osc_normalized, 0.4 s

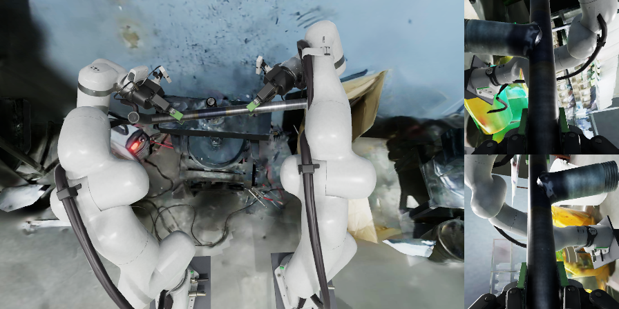R 455 -54 958, -60 77 -22, 28 -5 -96, 33. L 439 183 941, -56 -82 -13, -28 4 96, 33. Camera -99 42 1668, 48 -3 -88, -4 -100 1

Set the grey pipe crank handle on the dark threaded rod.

[0.175, 0.022, 0.058, 0.008, 0.021, -0.023, 0.99, 0.175, 0.020, 0.062, -0.006, 0.031, 0.015, 1.00]
